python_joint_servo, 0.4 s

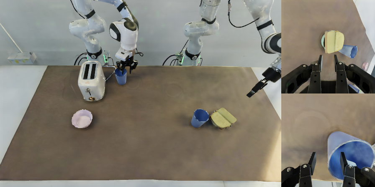R joints 15 -16 29 -146 3 128 28, 307 -126 93, 3 -12 -99, 25 -96 12, 48. L joints 7 3 20 -120 -46 116 19, 551 568 183, 36 -53 -77, 44 -64 64, 30. Camera 1047 -36 891, -58 1 -82, 0 100 1
right.servo_j([0.263, -0.282, 0.511, -2.556, 0.052, 2.241, 0.486])
right.gripper.move(0.048)
left.servo_j([0.114, 0.051, 0.357, -2.086, -0.797, 2.019, 0.337])
left.gripper.move(0.030)

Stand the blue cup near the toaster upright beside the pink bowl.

right.gripper.move(0.007)
